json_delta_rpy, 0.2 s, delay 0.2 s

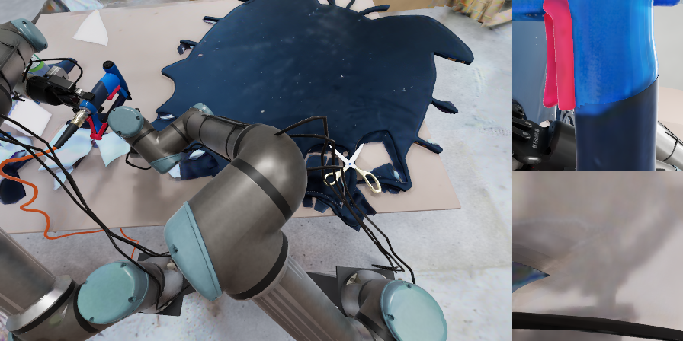R 491 446 45, 39 35 -85, -9 93 35, 0. L 485 517 232, -15 -97 -17, 6 -18 98, 48. Camera 70 -23 741, 39 7 -92, 7 -100 -5

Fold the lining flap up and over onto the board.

{"right": {"position": {"x": -7.2, "y": 0.4, "z": 2.4}, "rotation": {"roll": -0.1, "pitch": -0.9, "yaw": -0.3}}, "left": {"grip": 0.09}}
